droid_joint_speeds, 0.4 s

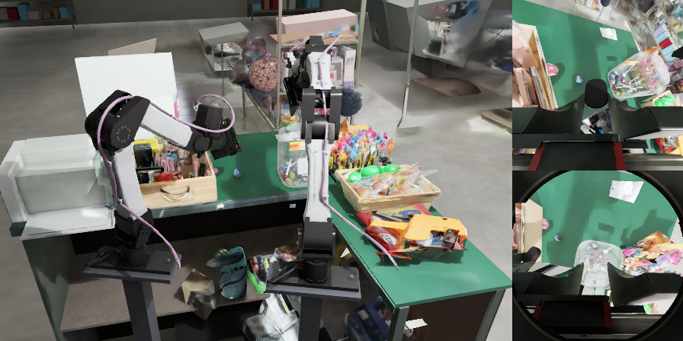R joints 4 126 139 -67 -17 -20, 511 -159 241, 56 32 -76, 49 -87 -1, 50. L joints -30 85 45 18 -16 -37, 393 38 150, 91 -20 -37, 0 -88 47, 46. Camera -804 -187 771, 86 11 -50, 13 -99 0

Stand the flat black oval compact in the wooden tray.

[0.33, -0.15, -0.32, 0.27, 0.26, 0.29, 0.41, 0.14, -0.12, 0.19, -0.64, -0.03, -0.34, 0.99]
